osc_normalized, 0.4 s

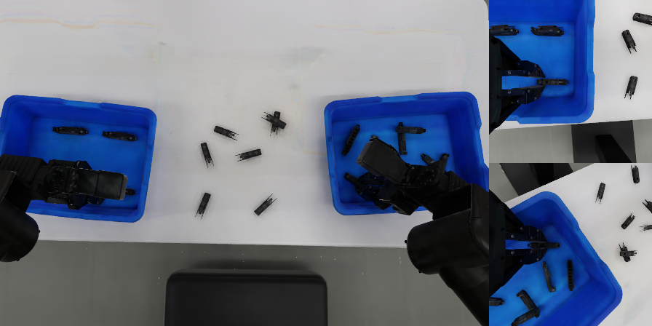R 378 -250 20, 14 24 -96, 86 -51 0, 13. L 360 316 20, 0 -9 -100, -100 9 -1, 18. Camera 300 8 851, 14 0 -99, 2 -100 0

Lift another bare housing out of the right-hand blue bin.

[0.008, 0.040, 0.242, 0.004, 0.000, 0.022, 1.00, 0.001, 0.004, 0.095, 0.000, 0.000, 0.000, 0.67]
